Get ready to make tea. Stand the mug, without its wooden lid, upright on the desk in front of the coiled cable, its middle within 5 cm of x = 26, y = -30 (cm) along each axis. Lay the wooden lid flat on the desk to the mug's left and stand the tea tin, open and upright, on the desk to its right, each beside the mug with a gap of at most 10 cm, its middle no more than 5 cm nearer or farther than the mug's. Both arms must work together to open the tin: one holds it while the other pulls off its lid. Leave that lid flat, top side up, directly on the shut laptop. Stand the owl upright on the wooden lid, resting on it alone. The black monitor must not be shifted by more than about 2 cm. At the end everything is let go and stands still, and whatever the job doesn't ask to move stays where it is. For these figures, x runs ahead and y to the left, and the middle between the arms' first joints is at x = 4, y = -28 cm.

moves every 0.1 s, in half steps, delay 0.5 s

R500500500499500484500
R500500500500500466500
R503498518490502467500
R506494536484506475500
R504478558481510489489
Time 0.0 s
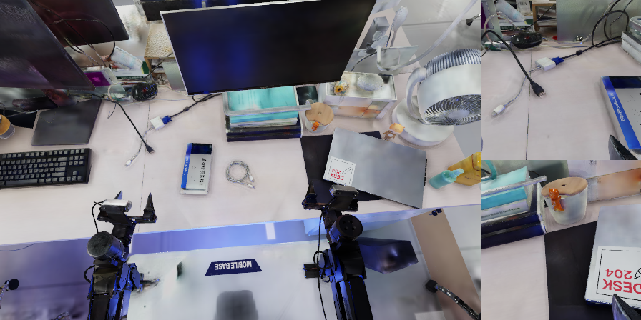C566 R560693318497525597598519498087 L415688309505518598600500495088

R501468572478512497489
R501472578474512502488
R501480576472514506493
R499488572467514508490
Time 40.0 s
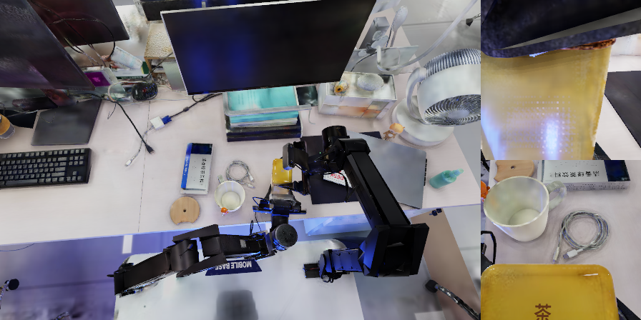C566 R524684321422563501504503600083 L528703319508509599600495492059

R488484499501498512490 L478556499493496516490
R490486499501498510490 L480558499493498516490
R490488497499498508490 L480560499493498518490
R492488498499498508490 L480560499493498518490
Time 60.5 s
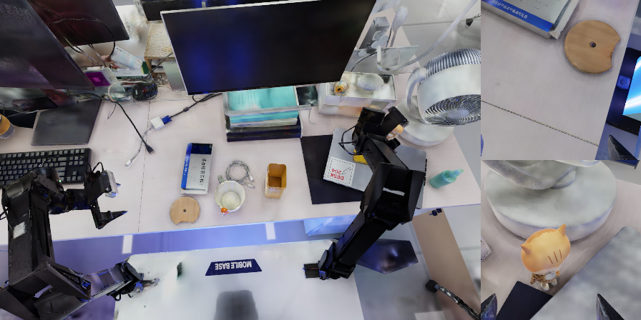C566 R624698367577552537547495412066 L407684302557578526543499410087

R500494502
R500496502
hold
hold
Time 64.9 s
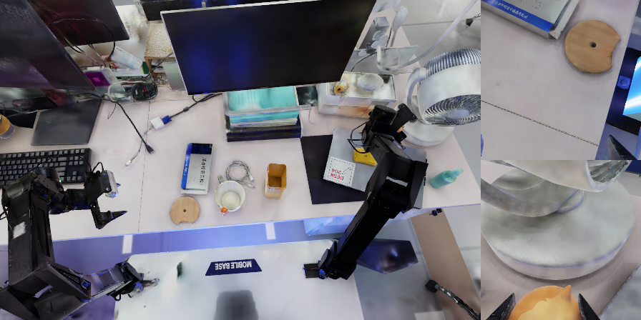C566 R636702373578549540547497412041 L407684302557578526543499410087

R434446500506486496490
R434452498506486498490
R432452500506486498490
R432456498508486497490
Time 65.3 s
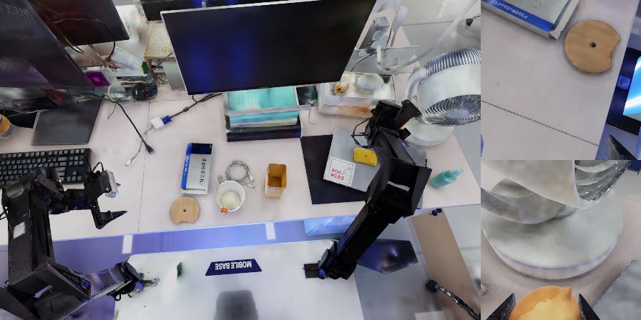C566 R632693373576551541549496413041 L407684302557578526543499410087

R432458498508484497490
R432460496508486497490
R432458496508486499490
R430462494506486498490
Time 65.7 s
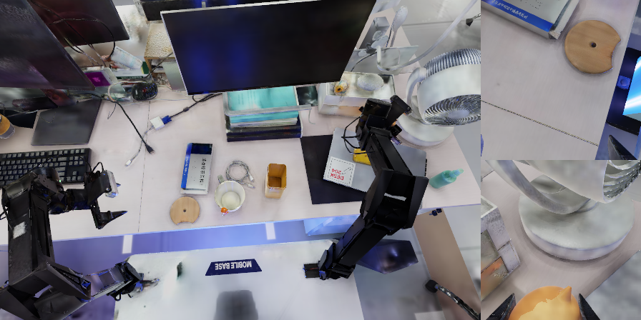C566 R619687372571551548558497418040 L407684302557578526543499410087

R432464492506486498490
R431468490508486497490
R433470490508488497490
R433468490508488499490
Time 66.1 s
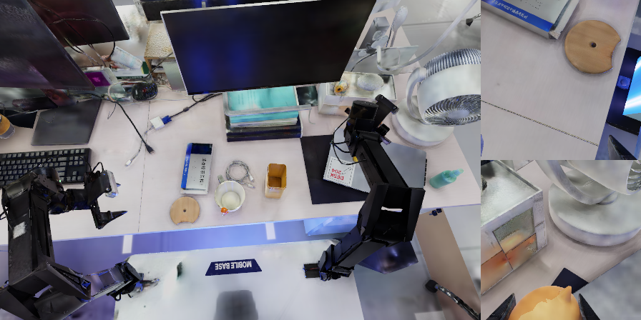C566 R604683370565551556567497425040 L407684302557578526543499410087

R435468488508488499490
R435472486508490499490
R433474486508490499490
R433476486508490501490
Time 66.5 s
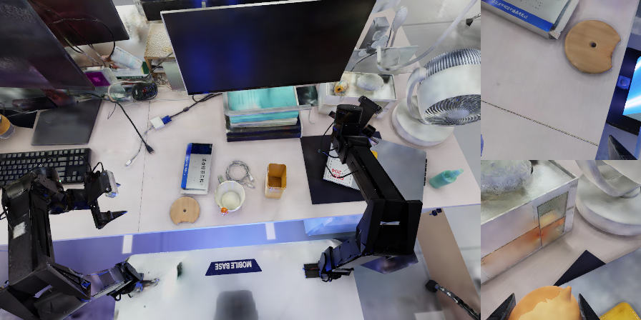C566 R588681368558551564576496435040 L407684302557578526543499410087

R433474486508488501490
R435476486508488501490
R433476486508488501490
R433478484508490501490
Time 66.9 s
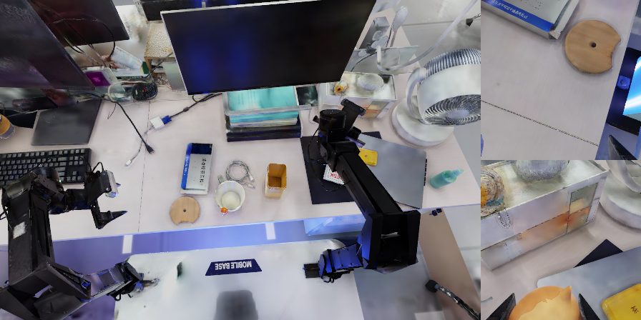C566 R574679365551551569582496443040 L407684302557578526543499410087

R433478482508490501490
R435478482508490501490
R435478482508490501490
R435478482508490501490
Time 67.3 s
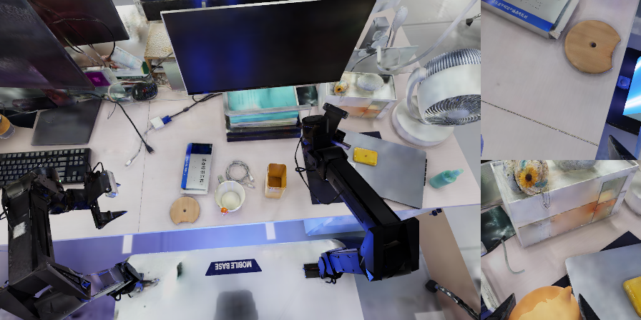C566 R562678362544551574587496451040 L407684302557578526543499410087

R435478480508490501490
R435476480508490502490
R435474482508490502490
R435472482510490503490
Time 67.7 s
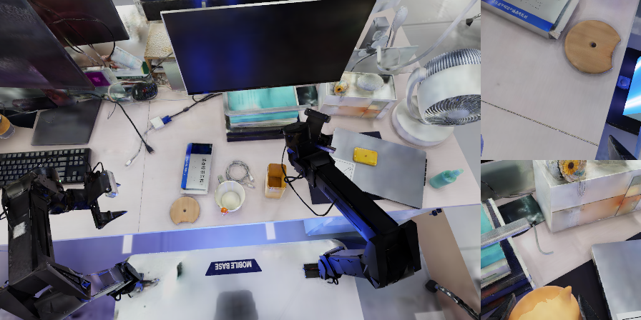C566 R548678358536551578592496460040 L407684302557578526543499410087

R435474482510490503490
R433478480508488502490
R433476480508488504490
R433476480508490504490
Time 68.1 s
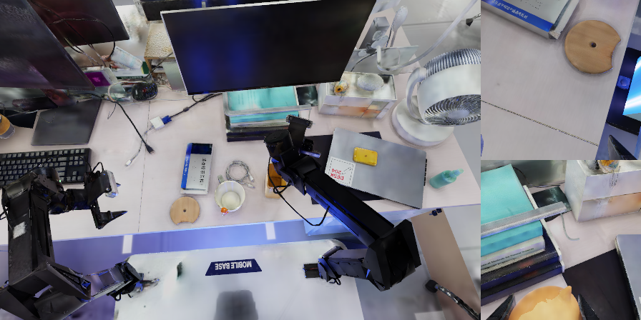C566 R534677353528551581595496470040 L407684302557578526543499410087

R435476480508490504490
R435476478506490502490
R435476478506490502490
R433476476508490504490
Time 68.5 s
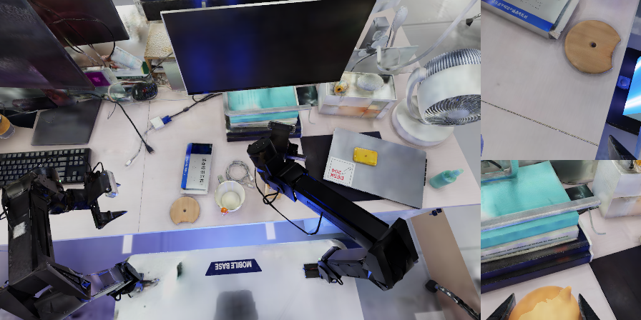C566 R519676348518550585598496481040 L407684302557578526543499410087

R432478474508490504490
R433478476508490504490
R434480474506488504490
R436480474506488504490
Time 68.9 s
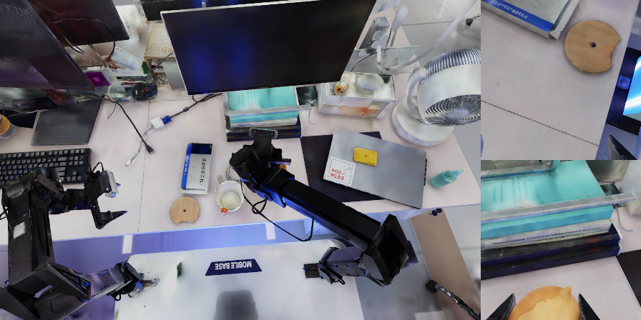C566 R508675343511550586599496490040 L407684302557578526543499410087

R436480474506490504490
R436484474508490504490
R434488472508490504490
R436488474506490506490
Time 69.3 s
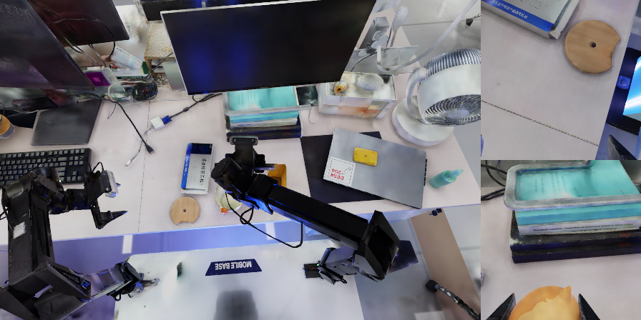C566 R494675337502550586600496500040 L407684302557578526543499410087

R434488472505488508490
R434492472505488508490
R432494470505488508490
R432498470505488508490
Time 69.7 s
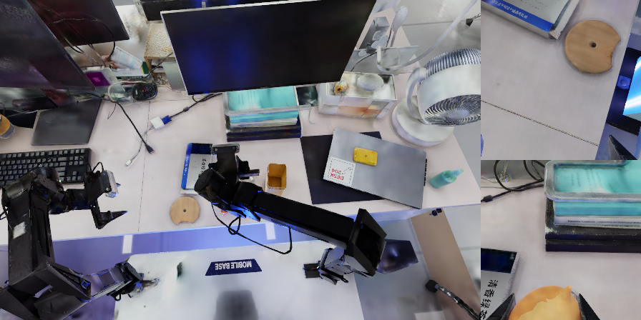C566 R482676331493550586599495511040 L407684302557578526543499410087

R432502468505486508490
R436504468505486508490
R436506466503486508490
R434510466503486508490
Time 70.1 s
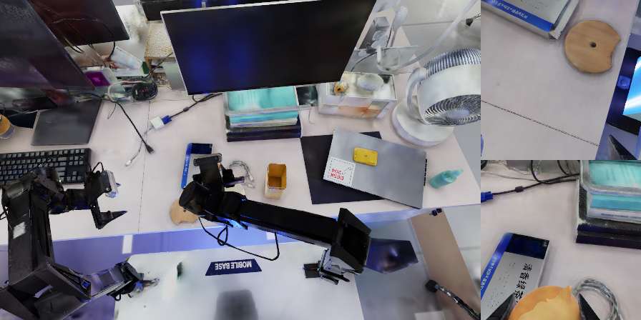C566 R470678324485550585598495520040 L407684302557578526543499410087

R438512466503486508490
R442522470503486508490
R449522477503488508490
R455522479503488508490
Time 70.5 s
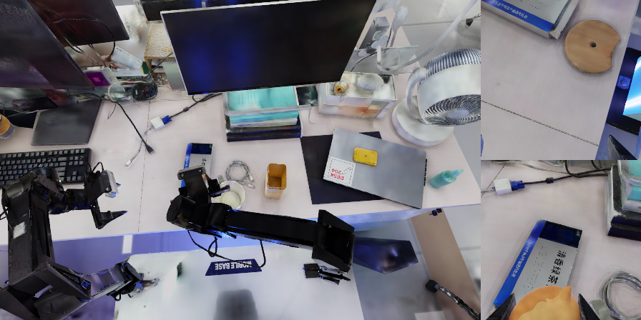C566 R459683317477550583596495529040 L407684302557578526543499410087

R467512484503492508490
R476510493503496508490
R482508497503498508490
R486508499503498508490
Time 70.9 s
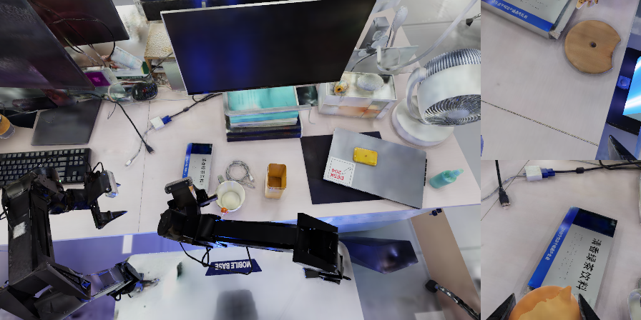C566 R449691311469550581592495538040 L407684302557578526543499410087

R488504497503498508490
R488498499503500508490
R488498499503500508490
R488496499501500508490
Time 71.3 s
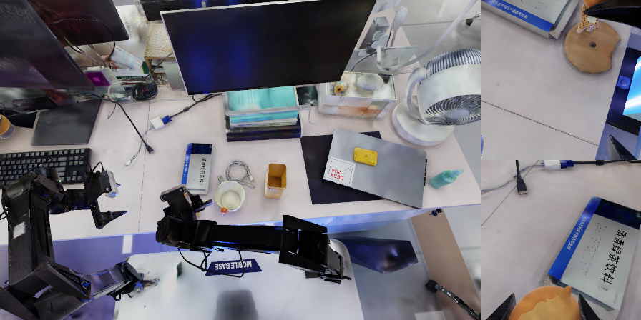C566 R445697309465550579590496542040 L407684302557578526543499410087

R490496499501500508490
R492502499
R494500500
R494500498
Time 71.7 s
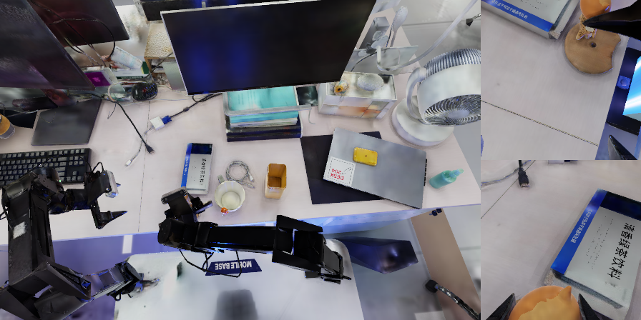C566 R445700308464550579590496543040 L407684302557578526543499410087

R496500498
R496500498
R496500498
R496500498
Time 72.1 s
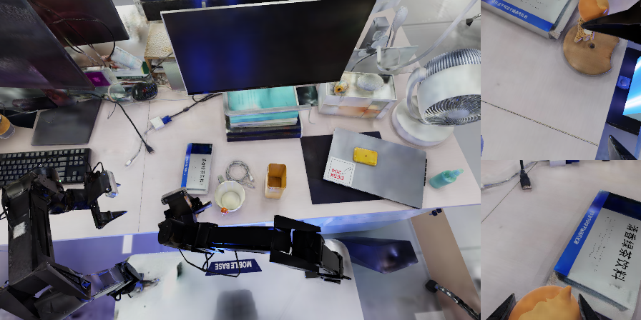C566 R444700309463548580590497543040 L407684302557578526543499410087

R496500498
R496500498
R496500498
R496500498
hold
R498500498500500500522
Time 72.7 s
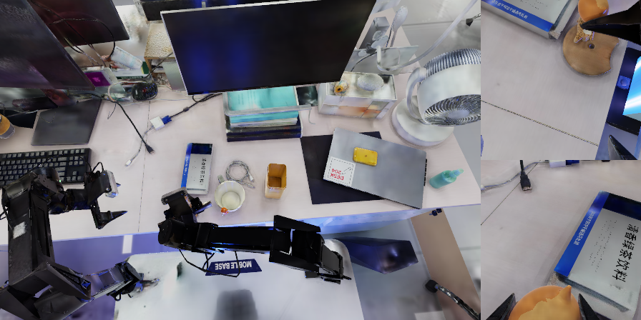C566 R444700309463548580590498543040 L407684302557578526543499410087

R498500498500500500522
R502496500502500500515
R504490506
R502490506
R502488506
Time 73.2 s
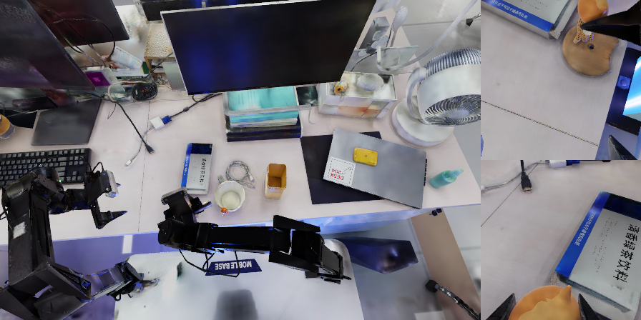C566 R443701308462548579590498544046 L407684302557578526543499410087

R502490504
R511480483
R518472461
R523462445
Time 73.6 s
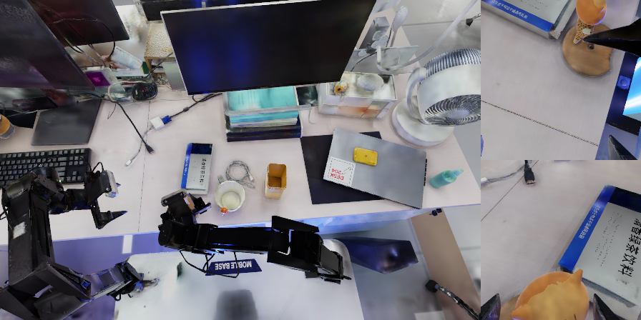C566 R443702308462549579590498544061 L407684302557578526543499410087

R528462444
R531460448
R531460450
R520478469
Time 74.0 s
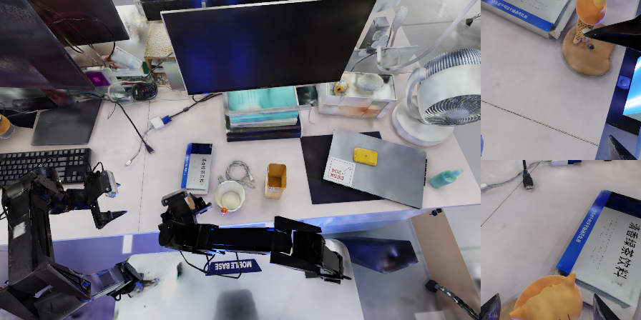C566 R445698305462547579590498544061 L407684302557578526543499410087

R511492489
R506504500
R504504502
hold
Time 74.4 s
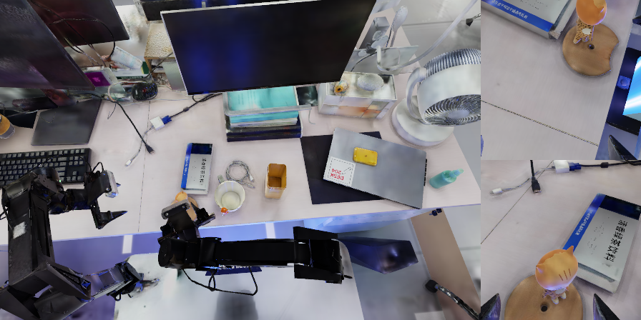C566 R449689295461547579589498545061 L407684302557578526543499410087

hold
hold
hold
hold
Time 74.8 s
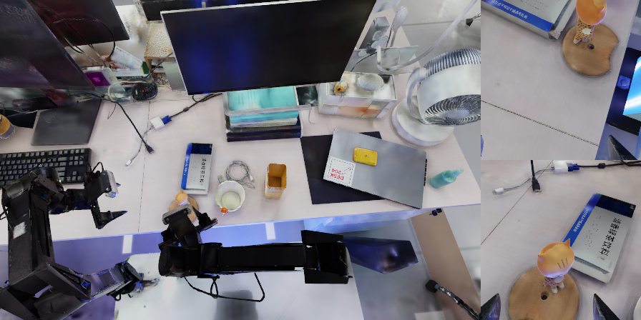C566 R450688293462547579590498544061 L407684302557578526543499410087

hold
hold
hold
hold
hold
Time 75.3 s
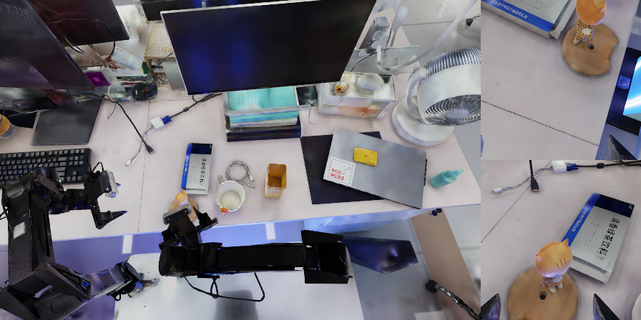C566 R450688293462547580590498544061 L407684302557578526543499410087

hold
hold
hold
hold
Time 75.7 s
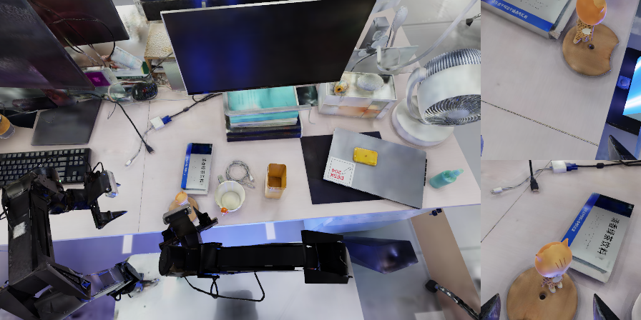C566 R450688293462547580590498544061 L407684302557578526543499410087

done
